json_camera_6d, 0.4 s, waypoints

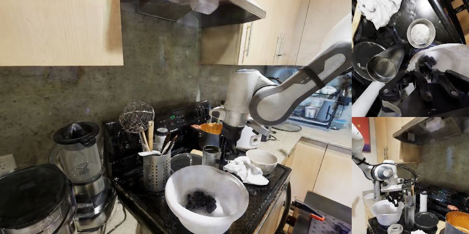R 187 168 692, -10 90 43, 11 44 -89, 14. Camera 548, 3 -95 -31
{"arm": {"position": [0.187, 0.168, 0.692], "rotation": [0.989, 0.038, 0.145, 0.114, 0.441, -0.890], "gripper": 0.014}}

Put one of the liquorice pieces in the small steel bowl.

{"arm": {"position": [0.250, 0.171, 0.722], "rotation": [0.968, 0.071, 0.242, 0.196, 0.386, -0.901], "gripper": 0.000}}
